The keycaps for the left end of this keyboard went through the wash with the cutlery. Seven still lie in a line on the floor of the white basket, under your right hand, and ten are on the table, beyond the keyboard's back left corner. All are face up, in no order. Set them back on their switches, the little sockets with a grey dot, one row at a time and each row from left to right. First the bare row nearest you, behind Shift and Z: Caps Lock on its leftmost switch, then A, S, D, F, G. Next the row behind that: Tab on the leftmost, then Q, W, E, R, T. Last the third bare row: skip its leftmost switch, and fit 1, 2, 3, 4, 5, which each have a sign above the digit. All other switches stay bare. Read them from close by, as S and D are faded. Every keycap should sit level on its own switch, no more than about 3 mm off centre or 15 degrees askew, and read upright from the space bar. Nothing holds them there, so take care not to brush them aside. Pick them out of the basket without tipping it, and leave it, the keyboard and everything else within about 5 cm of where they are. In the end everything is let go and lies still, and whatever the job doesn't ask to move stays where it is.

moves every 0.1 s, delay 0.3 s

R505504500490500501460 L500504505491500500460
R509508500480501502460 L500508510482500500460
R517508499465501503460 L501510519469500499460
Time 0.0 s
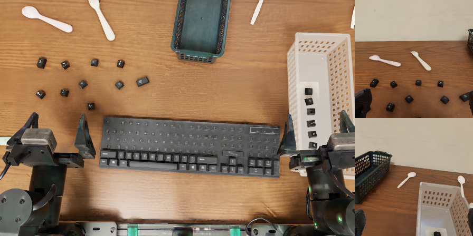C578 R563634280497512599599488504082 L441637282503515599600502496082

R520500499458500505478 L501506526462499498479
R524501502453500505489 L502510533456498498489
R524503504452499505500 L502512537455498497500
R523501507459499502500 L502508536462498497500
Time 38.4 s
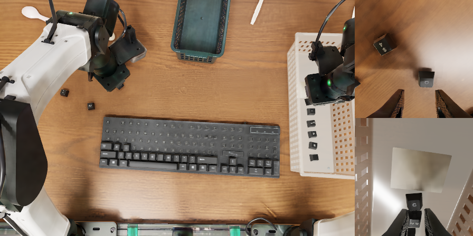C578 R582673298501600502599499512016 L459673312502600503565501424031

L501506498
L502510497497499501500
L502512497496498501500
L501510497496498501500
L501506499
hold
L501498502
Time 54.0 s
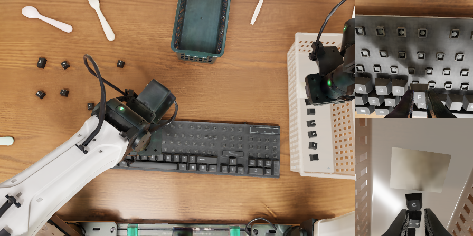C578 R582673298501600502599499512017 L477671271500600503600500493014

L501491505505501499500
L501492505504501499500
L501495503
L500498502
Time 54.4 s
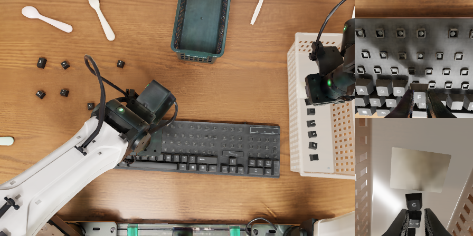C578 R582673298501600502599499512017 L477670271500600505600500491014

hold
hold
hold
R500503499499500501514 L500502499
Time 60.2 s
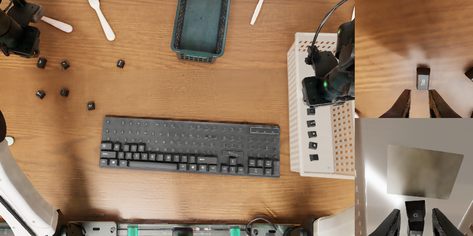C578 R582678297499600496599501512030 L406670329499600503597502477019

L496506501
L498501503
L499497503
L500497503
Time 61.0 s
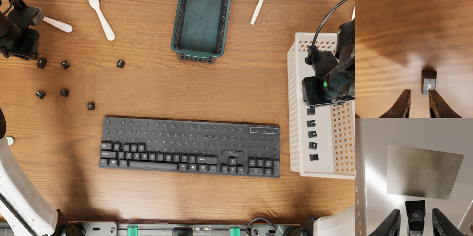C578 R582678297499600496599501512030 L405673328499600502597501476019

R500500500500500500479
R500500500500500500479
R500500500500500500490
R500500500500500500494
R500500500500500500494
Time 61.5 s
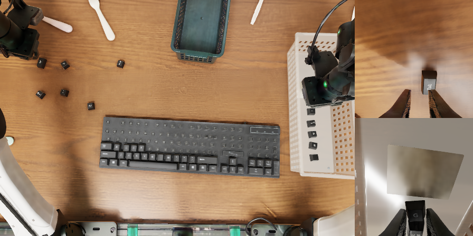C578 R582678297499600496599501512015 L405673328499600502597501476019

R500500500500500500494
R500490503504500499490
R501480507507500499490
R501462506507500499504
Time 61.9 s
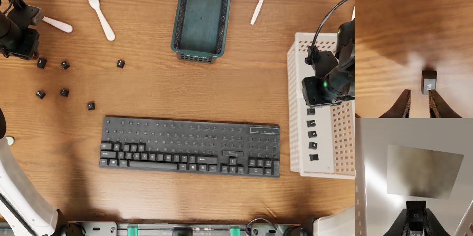C578 R582678297499600496599501512015 L405673328499600502597501476019

R501444506506501499500
R494426506507503499490
R487418506508504500490
R461434499508505500504
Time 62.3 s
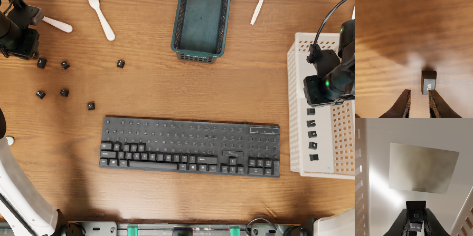C578 R581671297499600496599501512015 L405673328499600502597501476019

R438454495508505501500
R420479486504506502490
R418493480502509502490
R419505474500511502504
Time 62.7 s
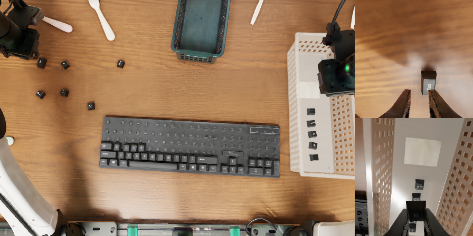C578 R573650297500600502599500511015 L405673328500600502597501476019

R421511472500512502500
R424513474501513502490
R425515474501514502490
R426517474501514501504
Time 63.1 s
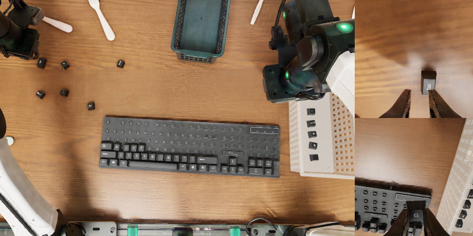C578 R544650292498600503600502510015 L405673328500600502597501476019

R427522474499514500500
R428525474498514499500
R426521480500513500490
R429516483503513501490
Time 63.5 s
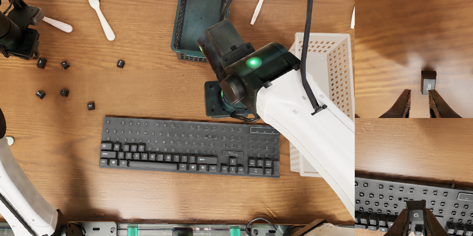C578 R514657284495600503600505503015 L405673328500600502597501476019

R435515483504512501504
R451517482503512500500
R463518482503510500500
R479515486503509500490
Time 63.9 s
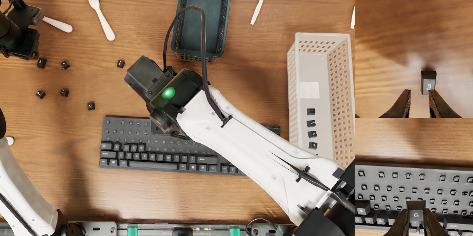C578 R492663278494600502600506497015 L405673328500600502597501476019

R487511489503507500490
R495506494503505499504
R501506495502503497500
R503506496502502497500
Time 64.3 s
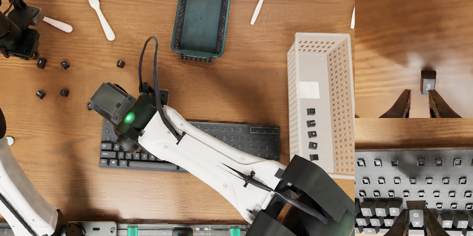C578 R482668273492600504599509489015 L405673328500600502597501476019

R503505496502501497500
R503505496502500497500
R503505496502500497500
R503505496502500497500
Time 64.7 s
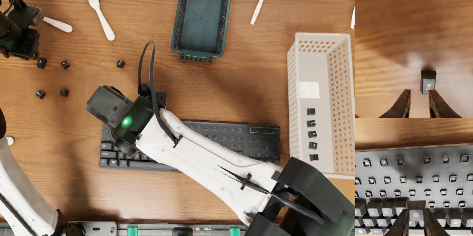C578 R481668273492600504599509487015 L405673328500600502597501476019

R504504497
R503503499
R502501500
hold
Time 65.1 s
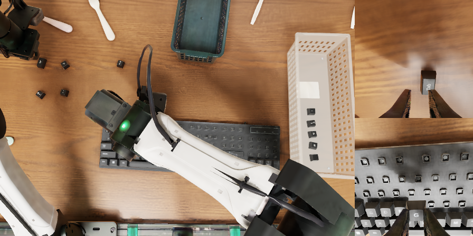C578 R482669272494600506599507488015 L405673328500600502597501476019

hold
hold
hold
hold
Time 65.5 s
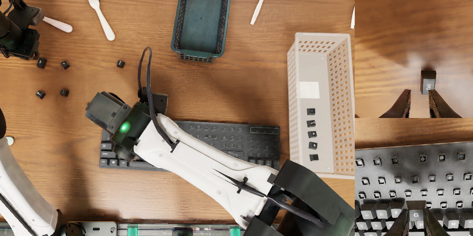C578 R482669272495600507599506487015 L405673328500600502597501476019

hold
R499503498499498499500 L501503499499501499513
R499506497498497498500 L502506498499501499513
R498510494498496497500 L504511496498502499507
R496512491497495497500 L505514494496502499500
R495510490498495498500 L505513495497502499500
R494507490499496499500 L504513496497502499500
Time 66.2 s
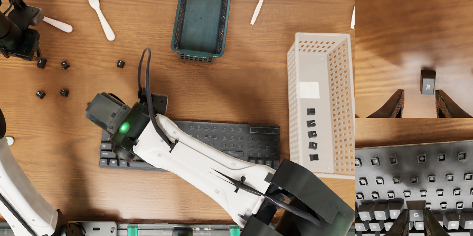C578 R482671272496600505599504488015 L405674328500600501597500476031

R494503492 L503512496497502499500
R496502494 L502509499
R498502496 L502509499
R499502498 L502509499
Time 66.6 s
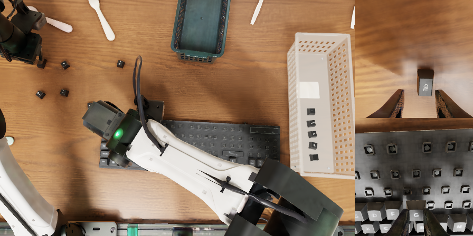C578 R481673268498600504600502492015 L405675326500600500597500475031

R500503499 L502509499
R500502499 L502509499
R500502499 L502509499
R500502499 L502508499
L502508499
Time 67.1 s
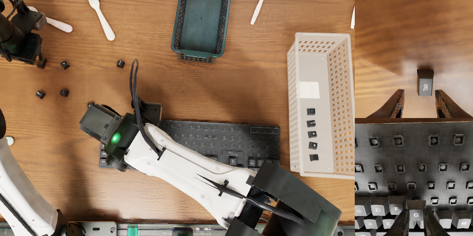C578 R480674268498600504600502493015 L405675326500600500597500475031

L502507499
L502504500
hold
hold
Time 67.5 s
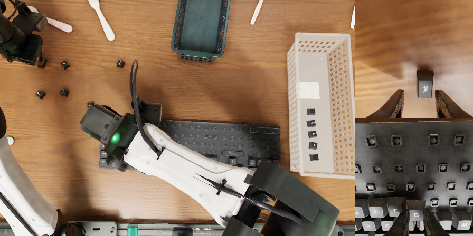C578 R480674268498600504600502493015 L406677326501600498597499474031

hold
hold
hold
R500500500499500500514 L499500501500499500479
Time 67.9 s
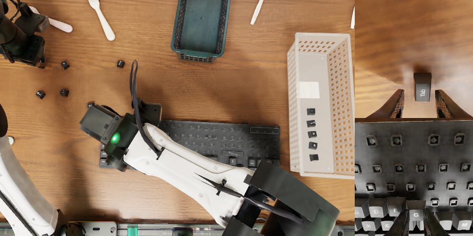C578 R480674268498600504600502493015 L406678326501600498597499474031

R500500500499500500505 L499500501500499500479
L500499501500499500489
L500499500
hold
R499498501
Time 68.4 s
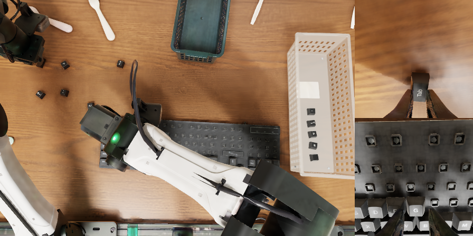C578 R480674267499600503600502493020 L406678326501600498597499474014

R499498501 L500500500500500500505
R499498502
R499498502
R496489503502500503500 L499490503503500501500
R494479505504500506500 L498480505505500501500
R505465505504501505500 L509470495505507501500
R516450505503501505500 L520459486505514502500
R541448506503501504500 L541459468505528502500
R561456510503502504500 L556465456505539502500
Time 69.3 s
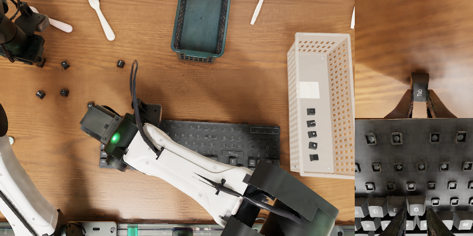C578 R481673267498600503600502493020 L406677326501600498596499474014

R581469508502502501500 L563477447504546503500
R585478505501501499500 L563485444503549503500
R584480502 L561488443503550503500
R583481502501498499500 L560488444503550503500
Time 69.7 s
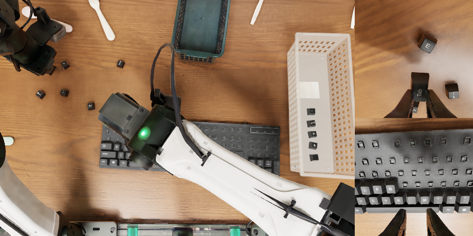C578 R497659269495600506599506488020 L423668313500600501583501444014

R583482502501498499500 L554491447504550504500
R582483501501497499500 L549494450504550504500
R582486500501496499500 L533502456503544504500
R582488499501495499500 L521509461503538505500
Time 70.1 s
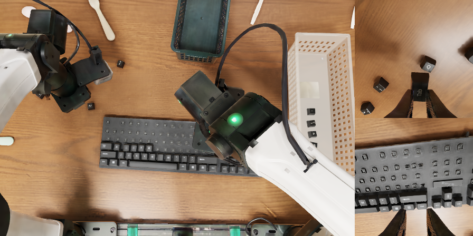C578 R526652271497600505598504482020 L445665294500600502544502410014

R581492499501494499500 L506512472503528504500
R580495498501492499500 L499511480502521504500
R576508496500491498500 L494505490503513503500
R573519496500491498500 L495502494503509503500
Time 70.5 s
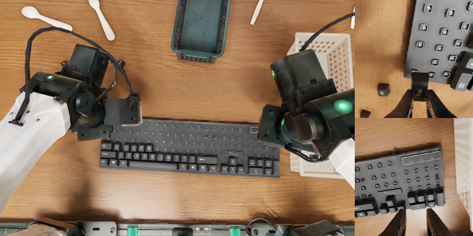C578 R555647273499600507597503475020 L456667280500600503503503400014

R547541495499491499500 L495499496503505502500
R524558494498491499500 L496499497503503502500
R505559489496493500500 L495499497502502502500
R500551488496497501500 L495499497502502502500
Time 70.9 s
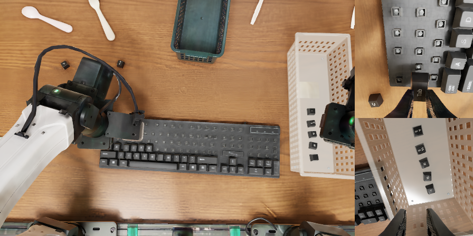C578 R581652274502600509596501474020 L456669279500600504494504400014

R499535490 L496499498502502502500
R500525491 L497499499
R500514493
R500508493
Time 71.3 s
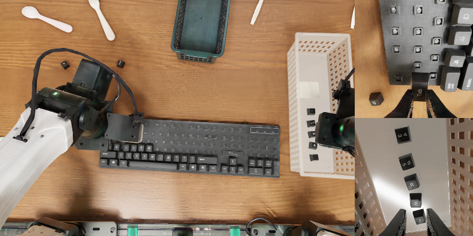C578 R582669273501600507598500479020 L455669278499600505492505400014

R500505493
R500504494
R501504494
R501504494
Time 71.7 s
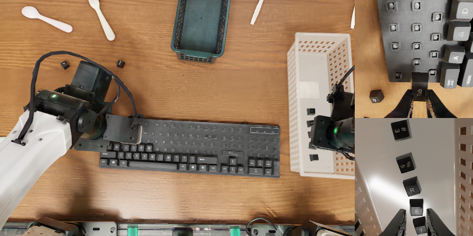C578 R581672273501600506598500479020 L455668278498600506491506401014

R500502496
hold
hold
hold
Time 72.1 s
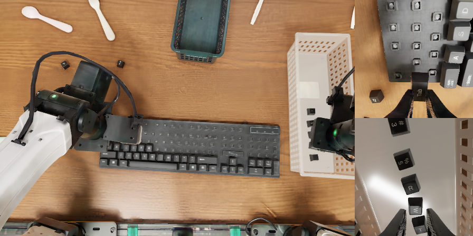C578 R582673271501600505598500479020 L455668278498600506491506401014

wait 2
L500503498
L500506495
L499510492
L498511490
L498510491
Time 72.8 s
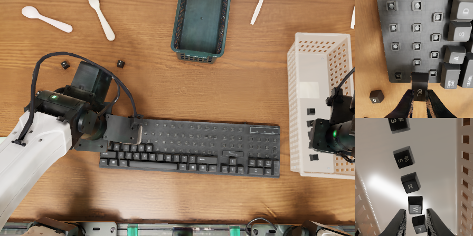C578 R581673271501600505598500479020 L455669277498600506491506401014

L498508493
L499504497
L500502498
hold
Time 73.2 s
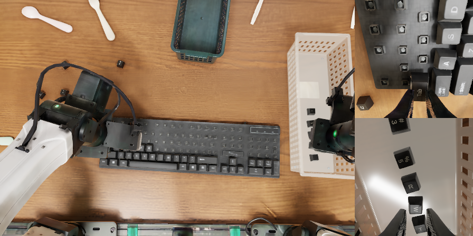C578 R581673271501600505598500479020 L454673275498600506491506401013

hold
L500500500500500499514
L500500500500500499505
hold
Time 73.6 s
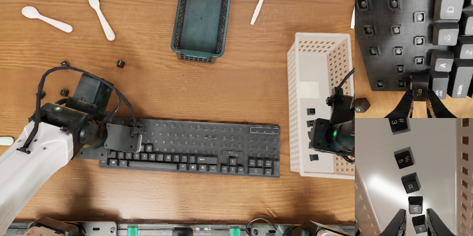C578 R581673271501600505598500479020 L454673274498600506491506401013

hold
hold
hold
hold
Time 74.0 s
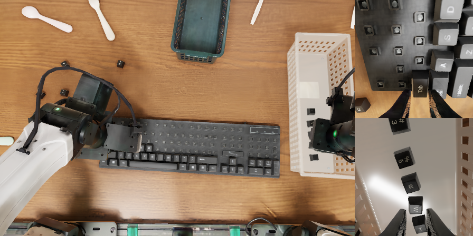C578 R581673271501600505598500479020 L454673274498600506491506401019

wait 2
L502490504504500498500
L503480509509500497500
L501476508508490496500
L498478503503480496500
L488485500499461495500
L480487503499446493500
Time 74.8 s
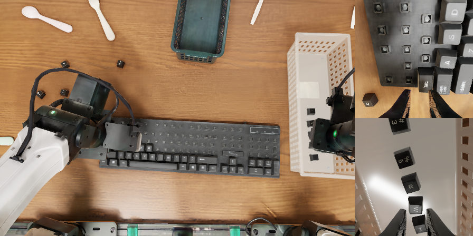C578 R581673271501600505598500479020 L455669276501599514491514401019

L475492504500436492500
L475497502500431492500
L482505498500429492500
L488512494498428492500
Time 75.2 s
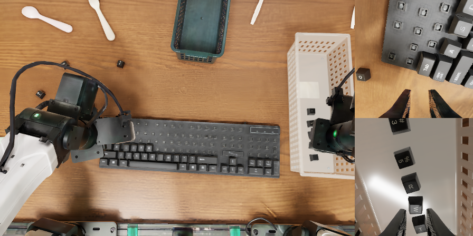C578 R581673271501600505598500479020 L448666275500599512542511410019

L497515492498434493500
L502514494498439494500
L503511495498452495500
L503509496497464497500
